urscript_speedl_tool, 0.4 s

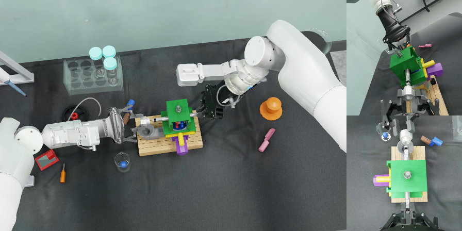R 70 949 476, -49 87 -7, -15 0 99, 7. L -87 952 448, 94 22 28, 13 51 -85, 23. Camera 1083, 0 90 44, 100 0 0

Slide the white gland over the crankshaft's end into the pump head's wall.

speedl(in_tool([0.000, 0.000, 0.001, 0.00, 0.01, 0.00]), a=5) # right
rq_move(255) # right
speedl(in_tool([0.002, 0.001, 0.016, 0.02, -0.01, 0.00]), a=5) # left
rq_move(255) # left
